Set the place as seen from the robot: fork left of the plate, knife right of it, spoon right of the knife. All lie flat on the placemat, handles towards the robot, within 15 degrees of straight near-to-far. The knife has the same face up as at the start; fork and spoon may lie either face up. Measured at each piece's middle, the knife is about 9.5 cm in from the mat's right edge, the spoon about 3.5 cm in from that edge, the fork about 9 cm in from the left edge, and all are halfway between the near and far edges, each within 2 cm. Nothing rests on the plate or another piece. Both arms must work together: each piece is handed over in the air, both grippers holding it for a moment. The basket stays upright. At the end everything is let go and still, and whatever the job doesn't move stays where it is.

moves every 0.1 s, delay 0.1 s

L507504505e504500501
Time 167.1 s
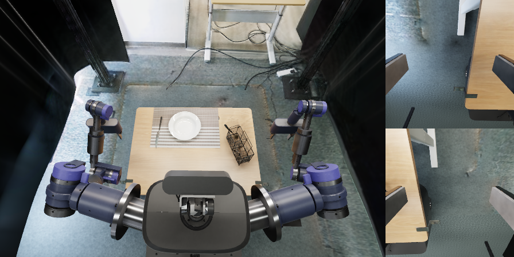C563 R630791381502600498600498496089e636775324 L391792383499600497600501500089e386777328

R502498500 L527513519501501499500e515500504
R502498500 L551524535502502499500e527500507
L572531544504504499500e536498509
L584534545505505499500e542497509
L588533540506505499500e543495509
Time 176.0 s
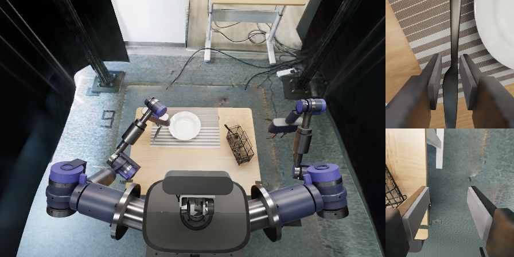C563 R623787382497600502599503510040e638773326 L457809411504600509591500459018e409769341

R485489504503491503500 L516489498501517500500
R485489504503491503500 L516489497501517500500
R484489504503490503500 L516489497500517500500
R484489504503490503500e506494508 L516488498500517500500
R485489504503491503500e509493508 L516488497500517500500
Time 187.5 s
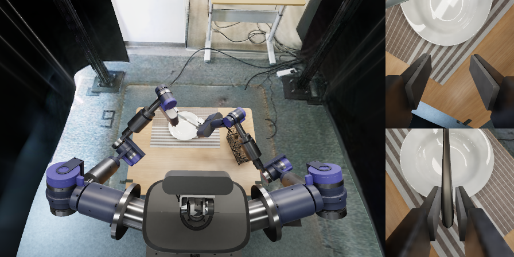C563 R514800403460583538564496577014e600778321 L474783402504600503563500422040e416756355

R507510496501517499500 L492510498499485501500
R507509496501517499500 L493510498499484501500
R508508497502517499500 L493510498499485501500
R508509497502518499500 L494510498499486501500
R508509496501518500500 L495510498499487501500
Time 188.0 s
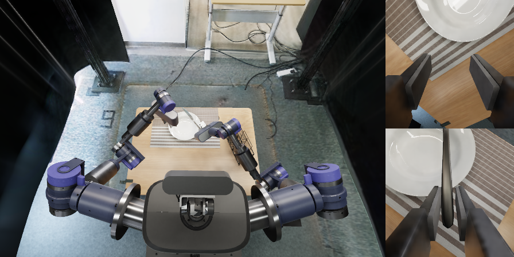C563 R519805401477583551586493550014e595781311 L469789401502600503583500444040e415759352

R507509496501517500500 L496509499499488501500
R507510496501516499500 L496508499500490501500e495503498
R507510496501515499500e493499496 L496507499500491500500e494502499
R506510497501514499500e496499500 L496507499499492500500
R506511498501513499500 L497506499499492501500
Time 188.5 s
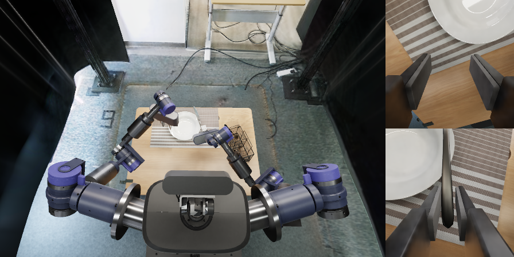C563 R523810399494582557597492521014e590782304 L468793401501600502592500460040e415762350

R505511498500511500500 L498505499499492501500
R504511498500508500500 L498505499500493500500
R503511498501507499500e503500505 L498505499500495500500
R502510499500506499500e504500509 L498505499499495500500
R503507500500505500500 L498504500500495500500e495500502
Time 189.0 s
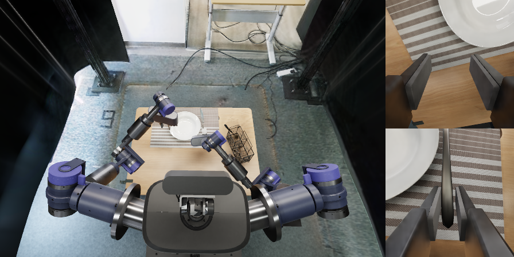C563 R524816397504581558599492505014e588781304 L466795401500600501596500472040e415763348

R503506500501504500500 L499503500500496501500e494499502
R501507499 L498503500499497501500
R500507499500501500500e506500508 L499502500500497500500
R500506500e507500511 L499502500500496500500
R501505501 L499502499500497500500
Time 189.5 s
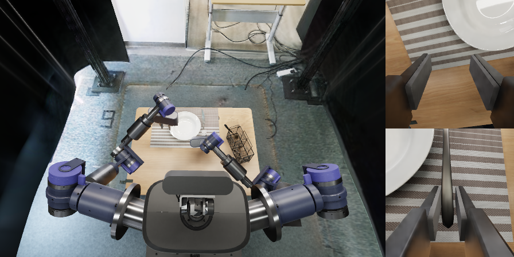C563 R525819397506581558600492501014e589781305 L466797400500600501598500479040e414763348

R501505501 L499502499500498500500
R500505500 L499502500500497500500
R500504500500501500500 L499502500
R501504500e504499508 L499502499499498501500
R500503499e506499509 Le496498503
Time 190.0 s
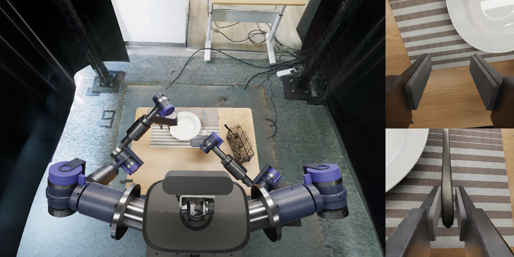C563 R524822397506581558600492501014e590781307 L465798400500600500599501483040e413764347

R501502501 L500501500500498500500e494498503
R501503500
R501503500 L499501500
R500503500 L499501500500499500500
R500503500
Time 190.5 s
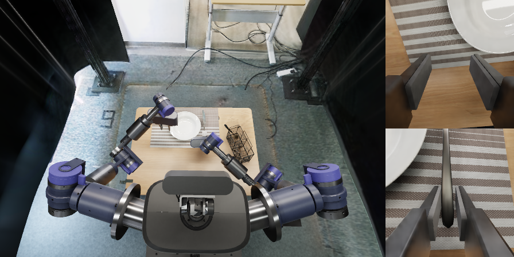C563 R525823398507581559600492500014e592782309 L465798400500600500599500486040e413764348

R500502500e503499508 L500501500500498500500
R500502500e504499509 L500501500
R501502501500501500500 L500502500500498500500
R501503500 L499502500
R500503500
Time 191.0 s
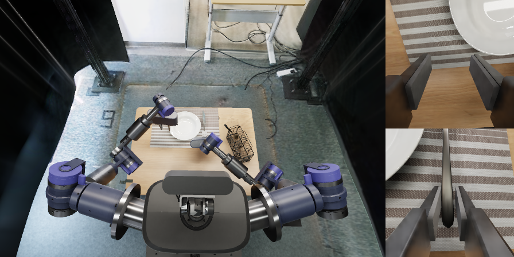C563 R525824397507581558600492499014e593781310 L465799400500600500599500488040e412764348

R500502500 L499501500500498500500
R500502500
hold
Re502499505 Le497498503
Re502499505 Le497498503
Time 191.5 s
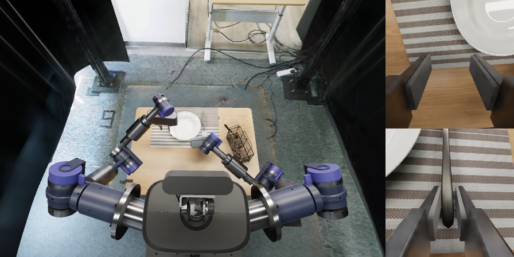C563 R524825397507581558600492499014e593781310 L464799400499600500599501490040e412764347

hold
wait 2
R500501500
R500502500
hold
R500502500
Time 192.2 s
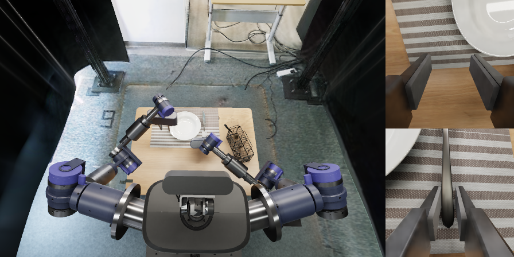C563 R525825397507581558600492499014e594781311 L464799400499600500600501490040e412764348

R501503500
R500503500
R500503500
Re503499506
R500502500e503499507
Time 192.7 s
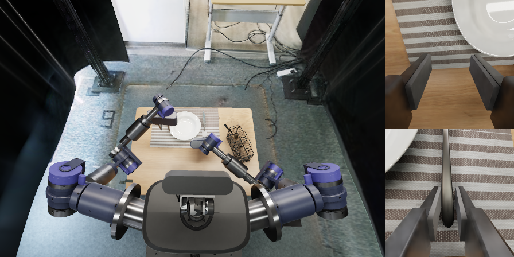C563 R525826397507581558600492499014e594781311 L464799400499600500600501490040e411764348

R500503500
R500500500
R500500500
hold
hold
R500499500
R500498500
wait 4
R500500500500500500524
R500500500500500500524
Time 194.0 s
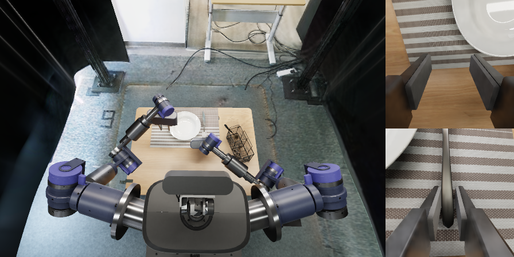C563 R525826398508581558600491499028e595781312 L464799400499600500600501490040e411764348

R499500500500500500509
hold
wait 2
R500488499
R500477498
R502469493498495497500
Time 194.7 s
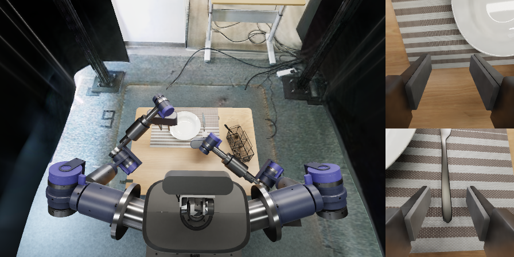C563 R526822397508581558600491499038e595781314 L464799400499600500600501490040e411764348

R504462489496489495500
R505470488496487494500
R506481487495486492500
R506485487495485491500
R506486488495485492500
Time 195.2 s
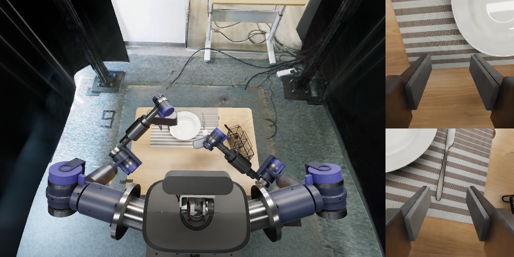C563 R528808390505585552594479526038e596779320 L464799400499600500600501490040e411764348

R506487488495485492500
R506486488495485492500
R507486487495485491500
R507487487495485491500
R508487488494485492500
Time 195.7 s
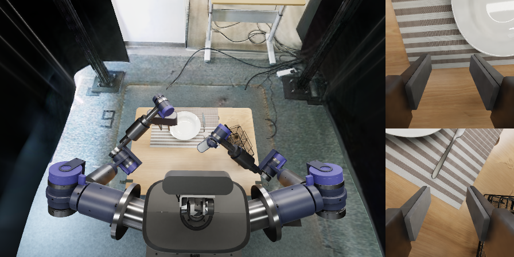C563 R531801382505590544578469554037e598776327 L464799400499600500600501490040e411764348

R509487488494485492500
R509487487495485492500
R509487487495485492500
R510488487495485491500
R511488487495485492500
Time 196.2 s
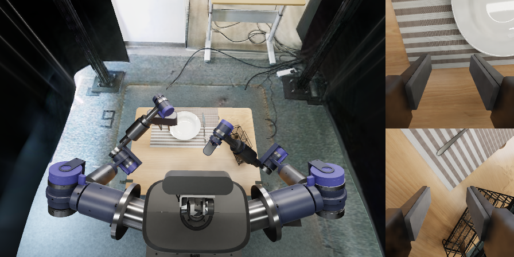C563 R536795375508593536553466578037e599772334 L464799400499600500600501490040e411764348

R509490490496488494500
R508493492497491495500
R508493492497491495500
R508493493497491495500
R508494493497491495500
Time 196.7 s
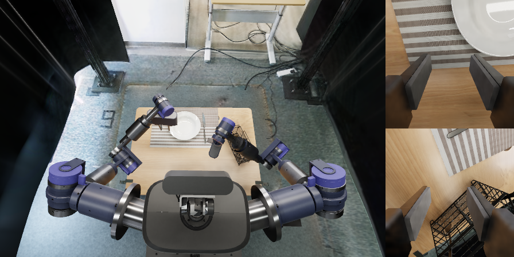C563 R541790370511595531532467589037e600769339 L464799400499600500600501490040e411764348

R508494492497491495500
R508494492497492495500
R508494492497492495500
R508494492497491495500
R508494493497491495500e503492512
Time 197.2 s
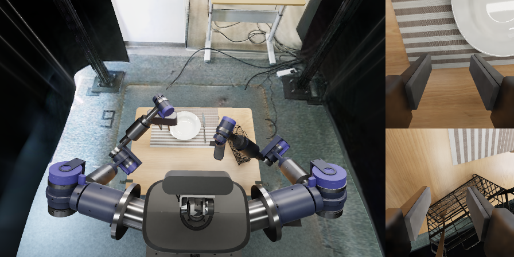C563 R545787365515595527514471595037e600767343 L464799400499600500600501490040e411764348

R508493493497491495500e503491513
R508493493497491495500
R508494492497491495500
R508494493497491495500
R508494493498492496500
